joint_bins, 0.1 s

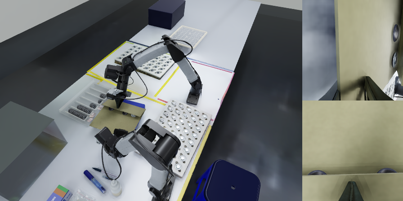R joints 34 123 100 -45 -29 -49, 368 5 99, 1 59 -81, 100 -3 -1, 0. L joints -15 89 33 2 44 -38, 276 142 63, 24 -78 -58, 2 -60 80, 25. Camera -51 599 888, 24 -64 -73, -93 -35 0

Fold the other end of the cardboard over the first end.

128 128 128 128 128 128 0 121 119 136 108 112 129 11
